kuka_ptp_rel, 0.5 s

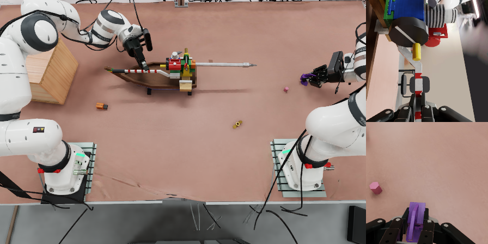R joints -21 19 -14 -143 70 127 -157, 408 -644 37, 35 62 -70, 87 -50 0, 24. L joints 5 60 -30 -84 -37 72 45, 378 165 178, -88 -47 1, 2 -1 100, 12. Camera -225 8 1027, 37 -1 -93, -2 -100 0

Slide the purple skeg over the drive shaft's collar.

R: PTP_REL {A1 0.19, A2 -2.08, A3 -0.32, A4 -0.77, A5 -1.35, A6 -0.20, A7 1.61}
R: GRIP(0.0)
L: GRIP(0.0)
